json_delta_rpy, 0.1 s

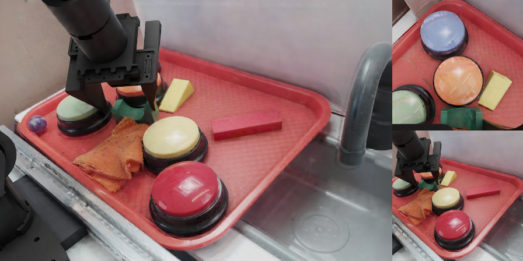R 213 47 38, 35 34 -87, 66 -75 -2, 73. Camera 28 -362 313, 46 64 -62, 72 -68 -16

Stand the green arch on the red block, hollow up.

{"arm": {"position": {"x": -0.1, "y": 0.4, "z": -0.4}, "grip": 1.00}}
